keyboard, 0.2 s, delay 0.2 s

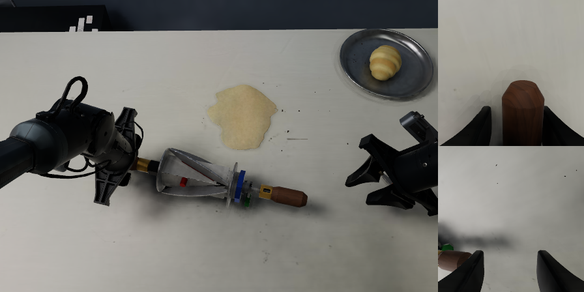R 239 572 244, -51 86 7, 73 47 -49, 41. L -167 610 306, 3 97 24, 23 -24 94, 39. Camera 640, 0 87 49, 100 0 0

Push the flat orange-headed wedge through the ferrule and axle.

R> d11 f1 k4 e11 j2 L> d1
